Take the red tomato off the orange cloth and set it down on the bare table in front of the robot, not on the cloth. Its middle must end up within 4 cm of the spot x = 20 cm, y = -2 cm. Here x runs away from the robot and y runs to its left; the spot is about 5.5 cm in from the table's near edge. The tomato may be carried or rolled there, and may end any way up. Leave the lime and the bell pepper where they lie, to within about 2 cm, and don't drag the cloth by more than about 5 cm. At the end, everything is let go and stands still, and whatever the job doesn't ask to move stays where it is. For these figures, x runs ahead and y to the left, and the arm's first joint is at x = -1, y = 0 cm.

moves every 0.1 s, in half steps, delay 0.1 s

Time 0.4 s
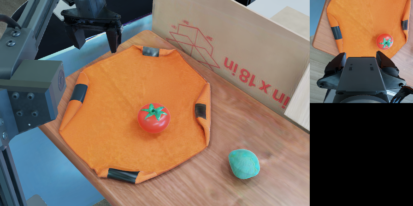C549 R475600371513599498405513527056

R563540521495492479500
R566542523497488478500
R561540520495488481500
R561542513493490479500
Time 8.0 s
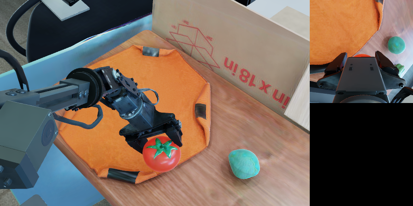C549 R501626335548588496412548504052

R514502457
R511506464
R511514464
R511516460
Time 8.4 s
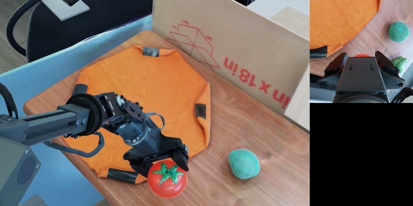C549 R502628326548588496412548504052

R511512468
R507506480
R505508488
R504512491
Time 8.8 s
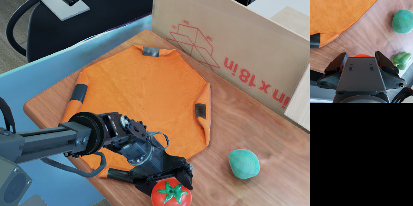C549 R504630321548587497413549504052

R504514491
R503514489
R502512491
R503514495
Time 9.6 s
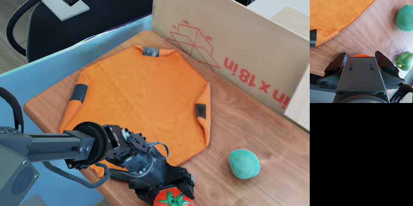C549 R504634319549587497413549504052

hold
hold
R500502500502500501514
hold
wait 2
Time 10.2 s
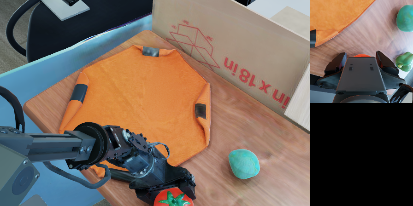C549 R504634320549587498413549505056

hold
hold
R500502506
R502502514
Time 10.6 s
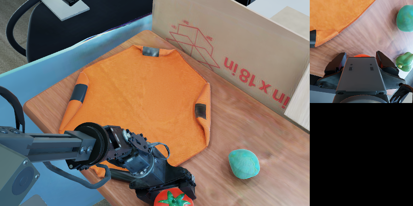C549 R504634320549587498413549505056

R500498525
R502492532
R502476539
R502462539
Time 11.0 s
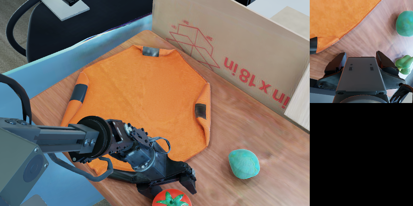C549 R505633323548588497413548505056

R502438539
R501418537
R501438529505498497500
R500472516505498497500
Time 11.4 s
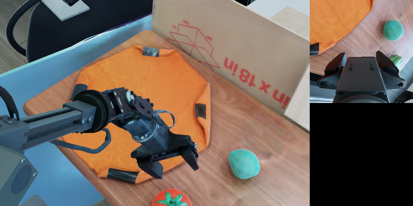C549 R505622329549587496413549505056

R497492505
R498494507
R498494507
R500494506
R500494506
R500492506
R500494506
R500492506
R500494506
R500494506
R500494506
R500494506
R500494506
R499494502
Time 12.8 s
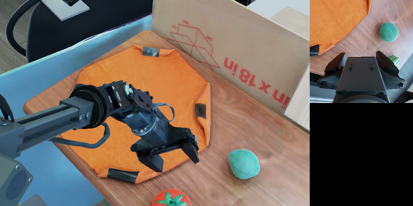C549 R505622329549587497413549504056

R499496502
R499496502
hold
hold
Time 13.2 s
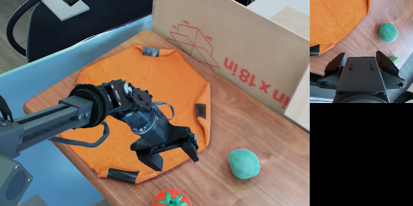C549 R505622329549587497413549504056

hold
hold
hold
hold
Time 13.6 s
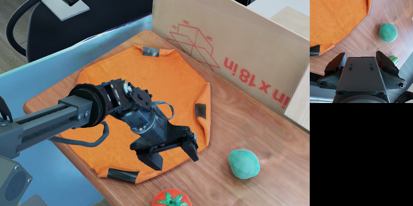C549 R505621329549587497413549504056

hold
hold
hold
hold
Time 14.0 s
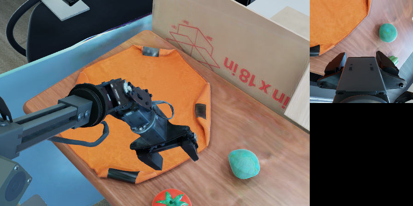C549 R505621329549587497413549504056

hold
hold
hold
hold
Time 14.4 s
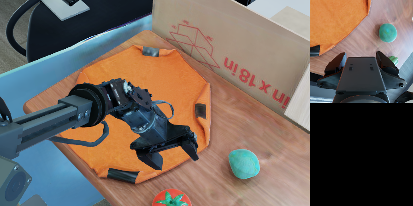C549 R505621329549587497413549504056

done
